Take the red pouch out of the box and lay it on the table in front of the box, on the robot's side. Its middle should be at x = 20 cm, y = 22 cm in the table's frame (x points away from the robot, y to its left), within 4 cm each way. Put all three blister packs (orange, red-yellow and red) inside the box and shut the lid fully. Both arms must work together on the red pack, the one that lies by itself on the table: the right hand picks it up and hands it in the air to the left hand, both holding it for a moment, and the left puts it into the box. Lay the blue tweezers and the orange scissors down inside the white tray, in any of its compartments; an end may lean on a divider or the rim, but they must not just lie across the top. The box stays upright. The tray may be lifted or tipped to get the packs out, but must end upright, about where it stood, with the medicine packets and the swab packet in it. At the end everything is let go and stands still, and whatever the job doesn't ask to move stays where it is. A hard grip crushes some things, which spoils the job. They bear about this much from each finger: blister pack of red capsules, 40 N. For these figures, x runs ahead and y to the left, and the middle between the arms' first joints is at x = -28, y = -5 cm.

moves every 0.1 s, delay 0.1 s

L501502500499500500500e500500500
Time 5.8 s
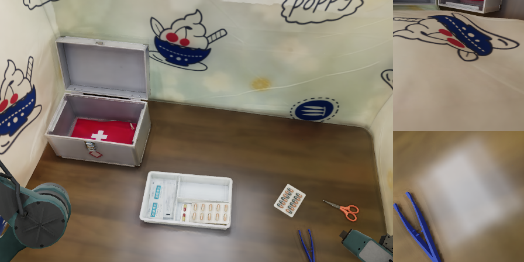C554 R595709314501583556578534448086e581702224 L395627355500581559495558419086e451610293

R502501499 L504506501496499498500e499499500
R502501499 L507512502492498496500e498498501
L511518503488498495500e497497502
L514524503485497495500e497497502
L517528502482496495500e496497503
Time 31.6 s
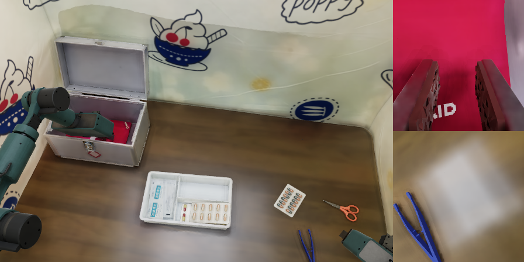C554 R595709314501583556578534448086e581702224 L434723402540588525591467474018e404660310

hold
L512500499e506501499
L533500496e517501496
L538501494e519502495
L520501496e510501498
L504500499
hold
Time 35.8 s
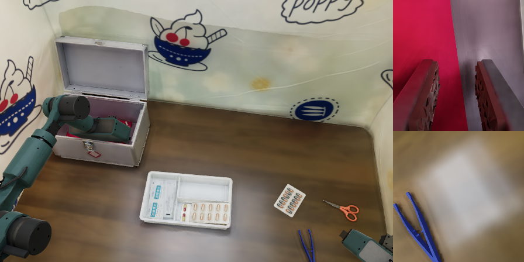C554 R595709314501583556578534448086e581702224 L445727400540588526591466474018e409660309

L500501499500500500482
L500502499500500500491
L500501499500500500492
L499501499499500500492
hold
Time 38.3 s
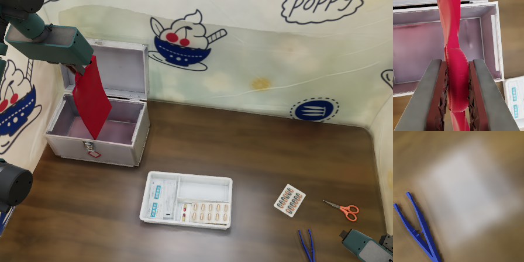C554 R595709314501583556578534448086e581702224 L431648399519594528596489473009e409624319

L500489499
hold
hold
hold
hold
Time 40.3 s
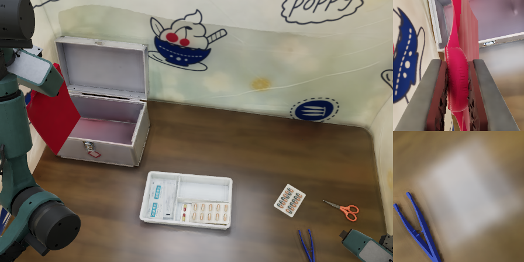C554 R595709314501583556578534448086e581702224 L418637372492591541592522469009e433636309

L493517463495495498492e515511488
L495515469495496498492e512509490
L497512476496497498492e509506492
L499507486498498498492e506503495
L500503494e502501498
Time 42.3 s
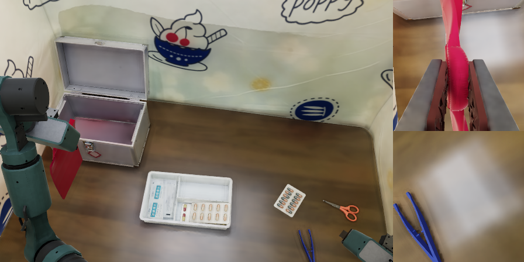C554 R595709314501583556578534448086e581702224 L425670359502594535597506476009e436662294

L538557482496502490492e491540466
L536548479495502491492e493532469
L529537480495502493492e495523475
L518522486497502495492e497514484
L506509494e498506493
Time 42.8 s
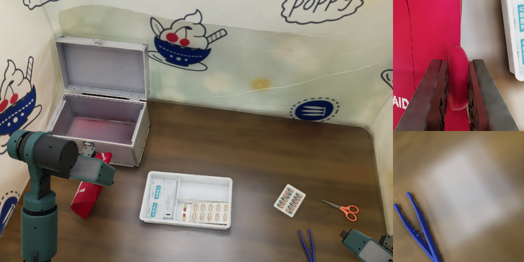C554 R595709314501583556578534448086e581702224 L442694350518594528596489473009e432678280

L501502499
hold
hold
hold
L501506501e500502497
L504523505e500508489
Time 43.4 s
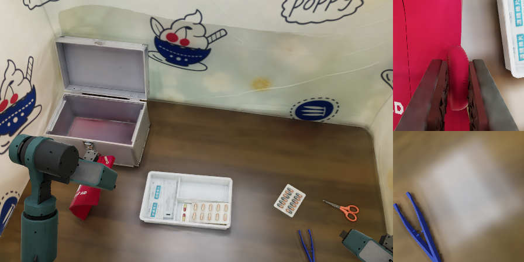C554 R595709314501583556578534448086e581702224 L443695349519594528596488473009e431680277

L508544507e499513479
L510558505e499516473
L509562500e499516471
L508554497e499513474
L505536496e499508483
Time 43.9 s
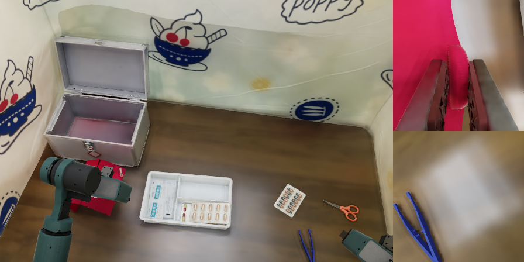C554 R595709314501583556578534448086e581702224 L447719352520594528596488473009e431686268

L502515497e500503492
L500503499
hold
hold
hold
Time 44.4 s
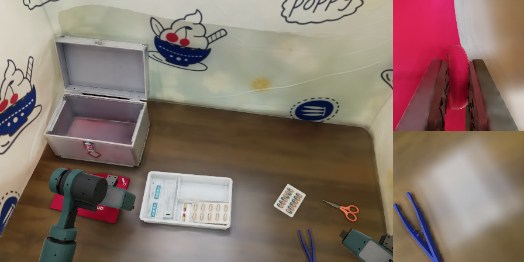C554 R595709314501583556578534448086e581702224 L448726351519594527596488473009e430688264

L500498500500500500540
L500496500500500500540
L500490500500500500540
L500484500500500500540
L500472501500500500524
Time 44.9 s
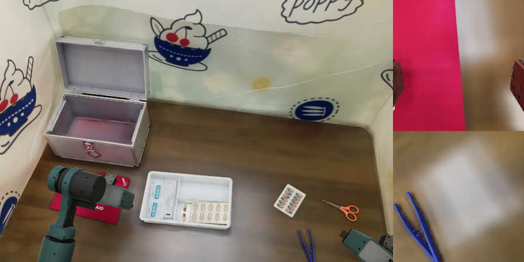C554 R595709314501583556578534448086e581702224 L447724351519594527596488474055e430688264

L500463501500500500508
L501459501
L501459501
L500459501
L500459501
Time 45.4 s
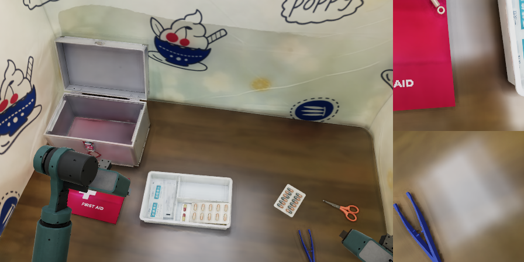C554 R595709314501583556578534448086e581702224 L448704351519594527596488473078e434681273

L500459501
L500459501
L500476501
L501493501
L500500500
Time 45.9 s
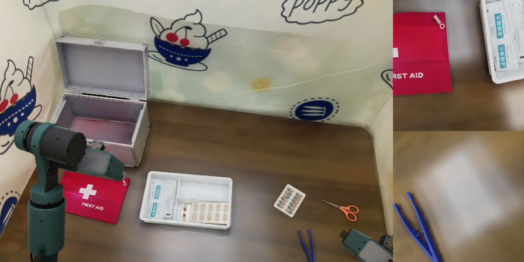C554 R595709314501583556578534448086e581702224 L447687351519594528596488473078e436674282

hold
R498501501e499500501
R493503504499501502500e498500504
R487506508498503505500e496500510
R480508512497504507500e494500515
R474509515495504508500e492500520
R469509517494505509500e490499525
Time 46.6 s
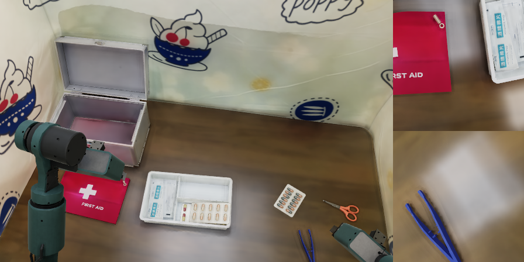C554 R590711317498584554574538444086e580702227 L448687351519594528596488473078e436674282

R464509519493506510500e489498527
R459509520492507511500e488497529
R456508521491508511500e486495531
R454506521490508510500e485493533
R453504519489509509500e485491534
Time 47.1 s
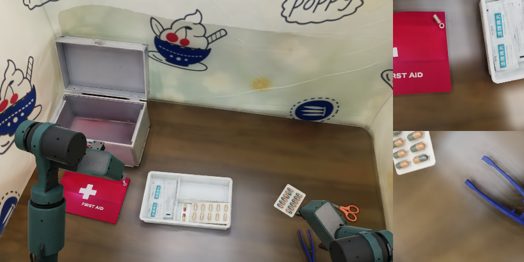C554 R568717329486590542556542428086e574700244 L448687351519594528596488473078e436674282

R453502518489509507500e484489534
R454499516489510506500e483486534
R455497514488511505500e483484534
R458495511488511503500e484482534
R461492510489511500500e484480532
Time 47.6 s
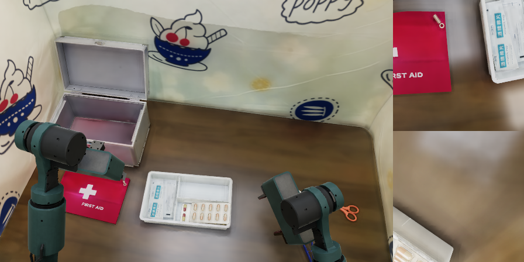C554 R547718337481594527536532413086e567694260 L448687351519594528596488473078e436674282

R465491508489511499500e484479530
R469490506490512498500e485478528
R473490504491512496500e486478525
R478490503492511495500e486478522
R482490502493511495500e487479519
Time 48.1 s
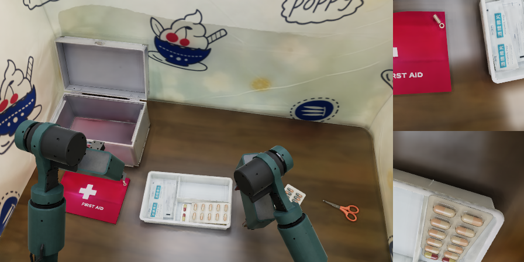C554 R528713341488599510513511401086e559682277 L448687351519594528596488473078e436674282

R485490501495511495500e489481516
R488490501496510495500e490483514
R491491500496508495500e491484512
R494493500497507496500e493487509
R496495500499505497500e496491506
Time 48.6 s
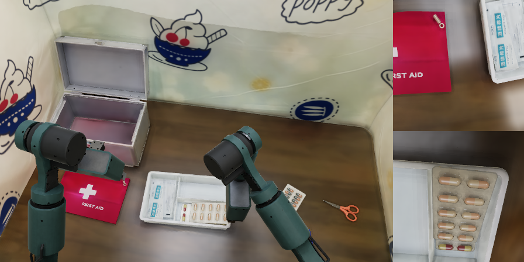C554 R522709342497600502495502400086e554673284 L448687351519594528596488473078e436674282

R498497500500502498500e498495503
Re498497502
hold
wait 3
R500514500500501500500e501505496
R501542497e505516486
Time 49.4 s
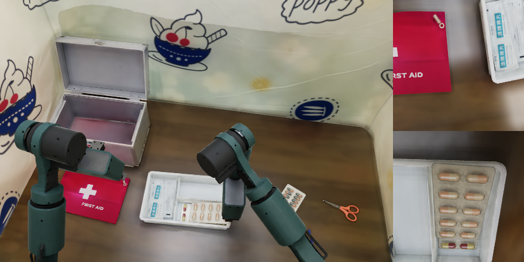C554 R521708342500600501491501400086e553672285 L448687351519594528596488473078e436674282

R501548494499501500500e506519483
R502526496e503510491
R500505499
hold
hold
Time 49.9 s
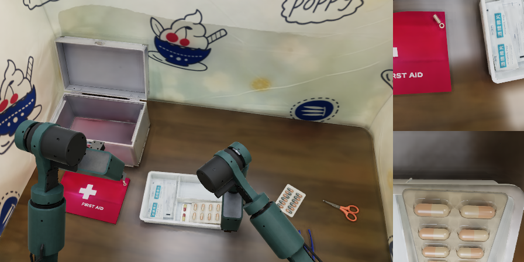C554 R521722340500600500490500401086e554677281 L448687351519594528596488473078e436674282

hold
R500500500500500500481
R500500500500500500481
R500500500500500500492
hold
hold
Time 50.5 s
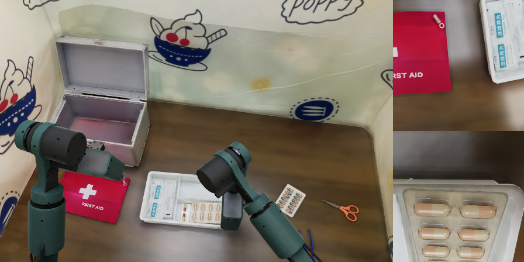C554 R521722340500600500490500401068e554677281 L448687351519594528596488473078e436674282

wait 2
R501501501
R500501502
R500501502
R500501502
R500501502
R500502501
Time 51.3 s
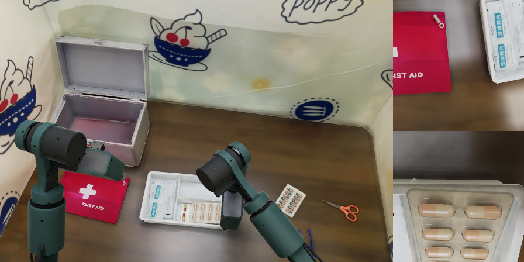C554 R521722341500600500490500401068e554677281 L448687351519594528596488473078e436674282

R500502500
R500502499
hold
R500502500
R500503500
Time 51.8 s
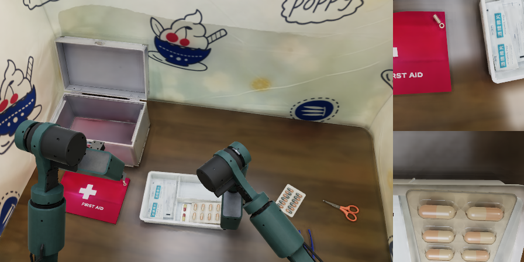C554 R521723341500600500490500401068e554677281 L448687351519594528596488473078e436674282

R500503500
R500502500
hold
R500502500
R500503500
R500500500
R500500500
R500500500
R500499500
R500499499
R500499499
R501500500500500500494
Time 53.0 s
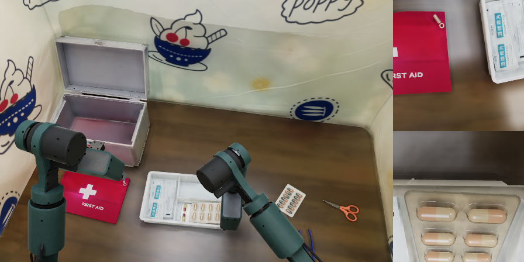C554 R521724341500600501490501401068e554677281 L448687351519594528596488473078e436674282

R500500500500500500494
R500500500500500500488
R500500500500500500488
R500500500500500500488
R500500500500500500494
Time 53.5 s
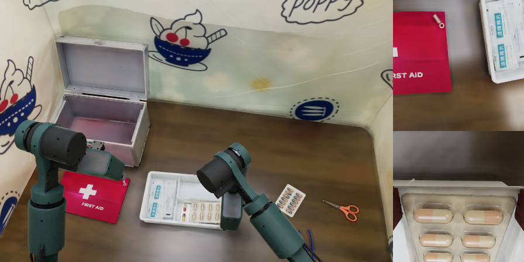C554 R521724341500600501490501401058e555677281 L448687351519594528596488473078e436674282

R500500500500500500494
R500492500500500500494
R500485500500500500504
R500472501
R500462500
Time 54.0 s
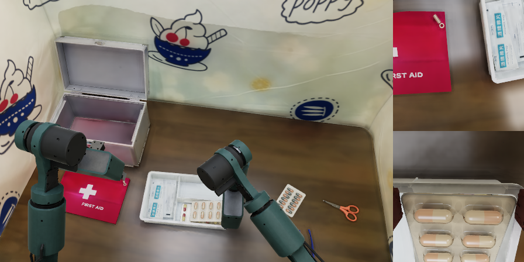C554 R522719341500600500490500400058e554676282 L448687351519594528596488473078e436674282

R500476501
R499493501
hold
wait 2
R492490509500499504500e500491509
R474463528501497513500e499471526
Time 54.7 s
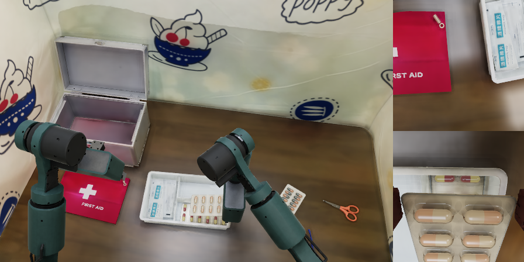C554 R521711342499600500490500400058e553671286 L448687351519594528596488473078e436674282

R459439539501495520500e497454537
R464443530501495517500e497459529
R484472512501497508500e499481512
R497494502
hold
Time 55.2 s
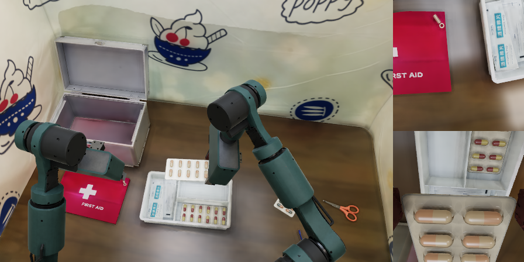C554 R508690354476597502496501400058e553657297 L448687351519594528596488473078e436674282

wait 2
L504499502501503500500e500499501
L514496507502511501500e499496505
L527493512504521502500e498491511
L538490515505530503500e496487517
L545488514505537503500e495483521
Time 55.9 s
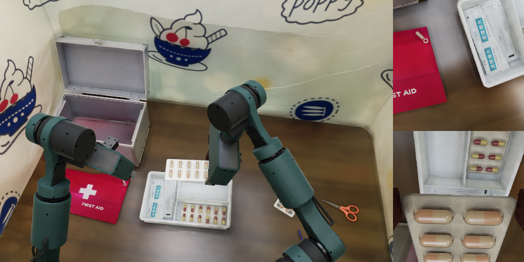C554 R508691354476597502496501400058e553658296 L456686354524594526587491452078e435671285

L548488511505540502500e495480522
L547488508505540501500e495478522
L544489503504539500500e494477522
L539490499503536498500e494477520
L532491497502531497500e495478517
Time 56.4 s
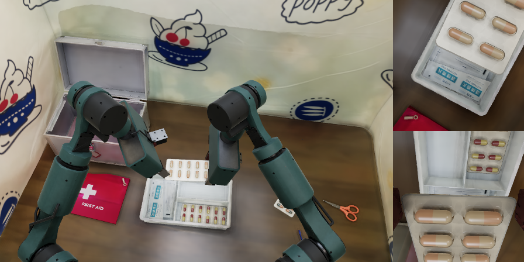C554 R508691354476597502496501400058e553658296 L479681357535593513538498408079e433662295

L525492496502525497500e496480514
L518494497501518498500e497484511
L510496498500511499500e498490507
L503498500500504499500e499496503
hold
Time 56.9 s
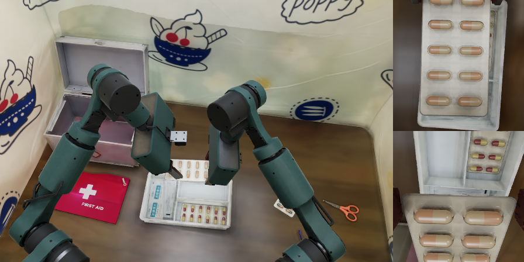C554 R508691354476597502496501400058e553658296 L491678355542591499497500400079e432654302

hold
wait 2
L507513500e501504497
L517539501500502500500e502511492
L518545500e502513491
L509524499e500507495
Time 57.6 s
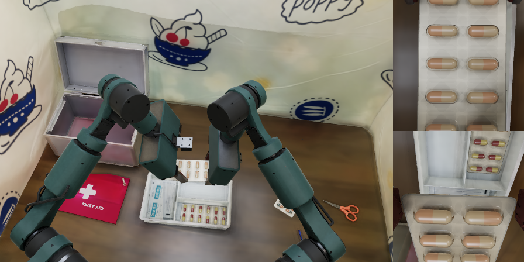C554 R508691354476597502496501400058e553658296 L495687355542591498496500400079e432655301

L502505499
hold
hold
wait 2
L500500500500500500495
L500500500500500500495
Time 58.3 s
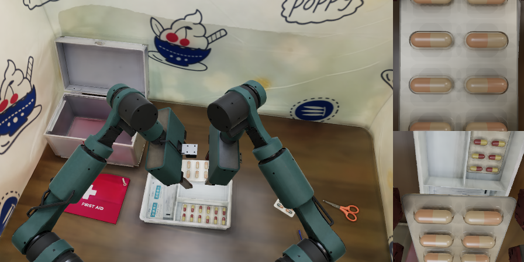C554 R508691354476597502496501400058e553658296 L497691355542591498495500400078e432657299

L500500500500500500489
L500500500500500500489
L500500500500500500489
L500500500500500500489
L500500500500500500489
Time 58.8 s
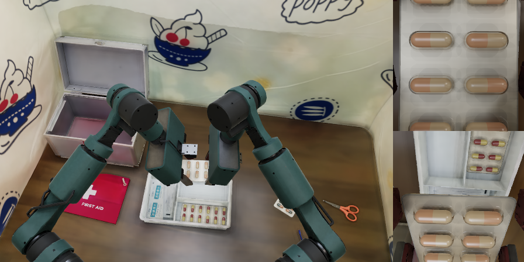C554 R508691354476597502496501400058e553658296 L497691355542591498495500400061e432657299

L500500500500500500489
L500500500500500500489
L500500500500500500495
L500500500500500500495
L500500500500500500495
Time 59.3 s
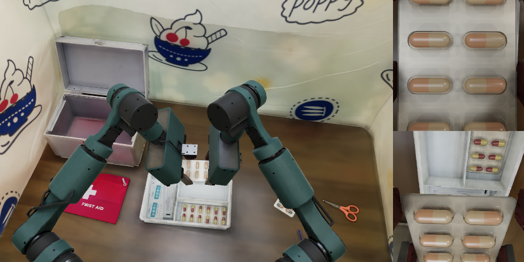C554 R508691354476597502496501400058e553658296 L497691355542591498495500400058e432657299

L500500500500500500505
hold
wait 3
R500500500500500500516
R500500500500500500516
R500500500500500500508
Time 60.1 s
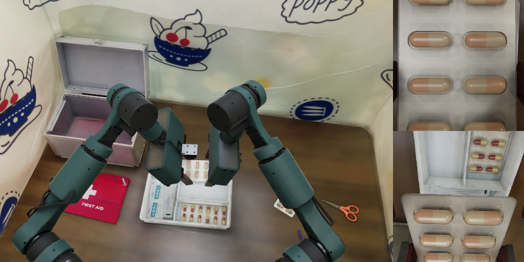C554 R508691354476597502496501400069e553657297 L497691355542591498495500400058e432657299

hold
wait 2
R501493500
R502485500
R506475500
R510470499
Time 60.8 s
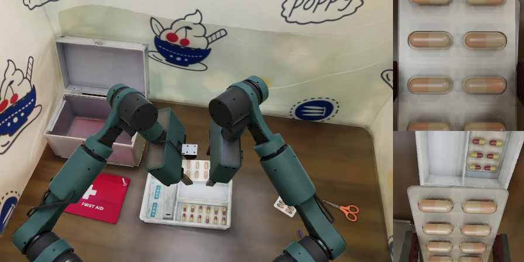C554 R509686354476597501497500400073e553656298 L497691355542591498495500400058e432657299

R515467497
R520467497
R513481498
R504495500
hold
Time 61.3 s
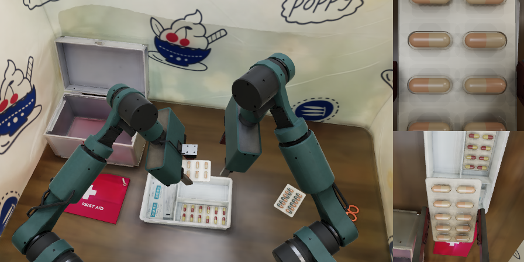C554 R515673352476597502497501400073e557651302 L497691355542591498495500400058e432657299

hold
hold
hold
L496501505500497501500e499500501
L486501517500489501500e497500502
L473502533500479502500e494500504
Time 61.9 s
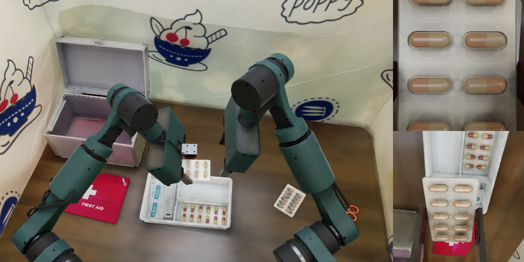C554 R515673352476597502497501400073e557651302 L495691356542591499499500400058e431657300

L458504546499469503500e491500506
L446503553499462502500e488499508
L436503555500458502500e487500508
L428503554500456502500e486499508
L424502549500457501500e486498509
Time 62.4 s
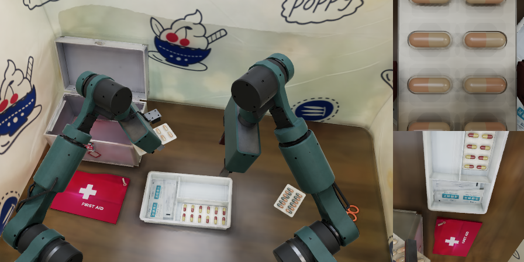C554 R515673352476597502497501400073e557651302 L473693380533592520554499416058e427657302

L424500542502459500500e487499508
L429500533502462500500e488500506
L440500524502468500500e490499505
L455499517502477500500e493499504
L473500509501487499500e496499502
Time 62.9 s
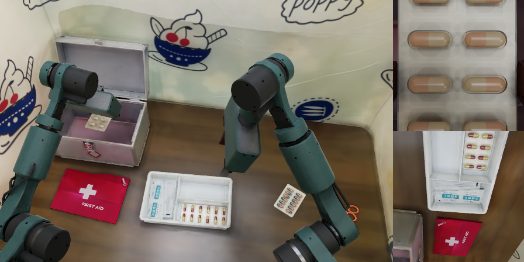C554 R515673352476597502497501400073e557651302 L436694401510592538596500474058e420657306

L490499503501495499500e498500501
hold
hold
hold
hold
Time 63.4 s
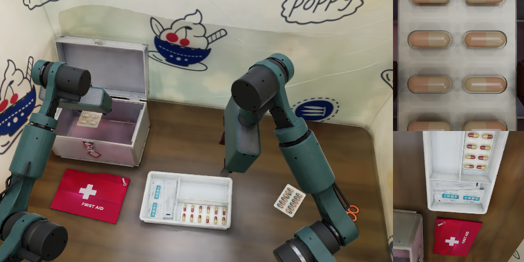C554 R515673352476597502497501400073e557651302 L429693404506591541599500485058e419657307

L500510503e499501500
L499535508e496506498
L499562510499499501500e494511496
L499576506e493514495
L501570501500501500500e494514494
L501548498e496511495
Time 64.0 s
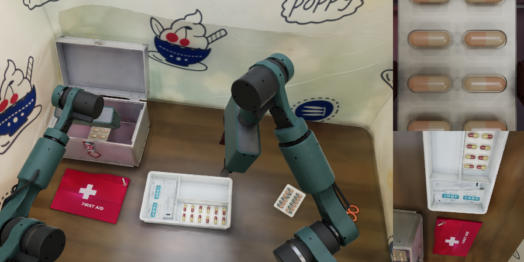C554 R515673352476597502497501400073e557651302 L430719407506591540599500485058e417661306

L500520498e498504498
L500503500
hold
hold
hold
L500500500500500500521
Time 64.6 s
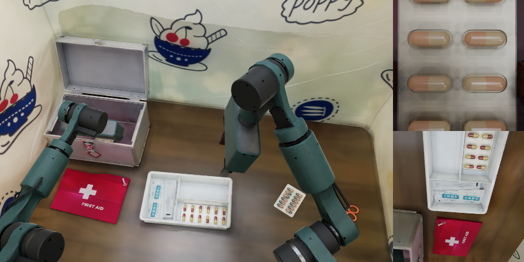C554 R515673352476597502497501400073e557651302 L430728407506591540599500485058e416663304

L500500500500500500521
L500500500500500500511
hold
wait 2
L500492500
L500485500
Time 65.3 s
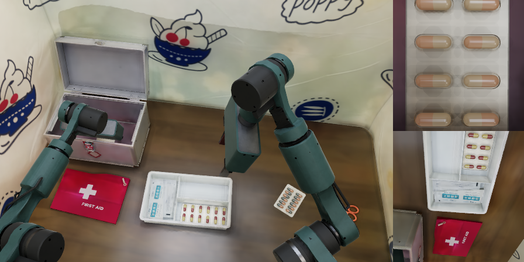C554 R515673352476597502497501400073e557651302 L430728407506591540599500485078e416663304

L500473499
L500463499
L501458499
L500458498
L500459497
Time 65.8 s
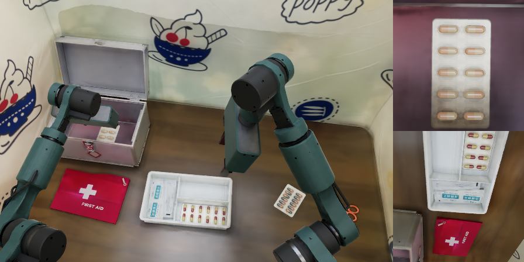C554 R515673352476597502497501400073e557651302 L429710406506591540599500486078e418661305

L500459496
L500476498
L500493500
hold
hold
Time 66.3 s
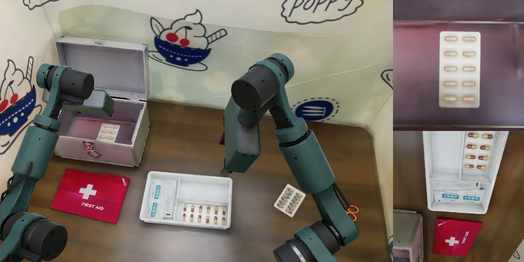C554 R515673352476597502497501400073e557651302 L429697406506591541599500486078e419657307

hold
R501501500500501500500e500501500
R502504501500505500500e500504498
R503509503500510499500e499507496
R506513504500514498500e499511494
R508517504499519498500e498515492
R510520505499523499500e498518489
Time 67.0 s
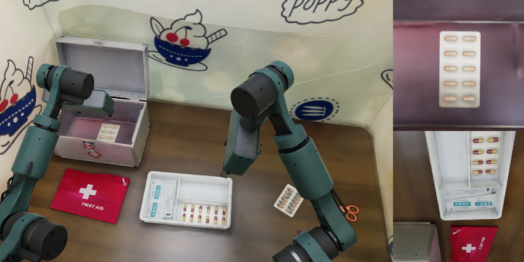C554 R518677354479598505479501402073e557655300 L429697405506591541599500485078e419657307

R512522504500526499500e498521487
R514524503500528499500e498522485
R516526502500530499500e497523483
R519526501501533499500e497523481
R521526499501535499500e497523479
